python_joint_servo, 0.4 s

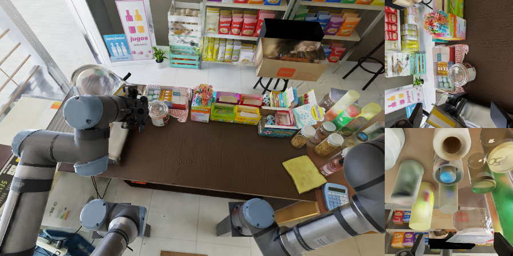R joints -156 -128 -66 -53 130 123, 367 -1067 271, 71 -1 -71, 2 100 0, 88. L joints -98 -52 -109 -68 86 90, 334 140 509, 64 -15 -75, -75 10 -66, 88. Camera -120 -49 1085, 53 -2 -85, -1 -100 1
right.servo_j([-2.719, -2.235, -1.146, -0.927, 2.267, 2.151])
right.gripper.move(0.088)
left.servo_j([-1.703, -0.902, -1.903, -1.190, 1.505, 1.564])
left.gripper.move(0.088)

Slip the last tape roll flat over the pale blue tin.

right.servo_j([-2.719, -2.237, -1.146, -0.929, 2.267, 2.151])
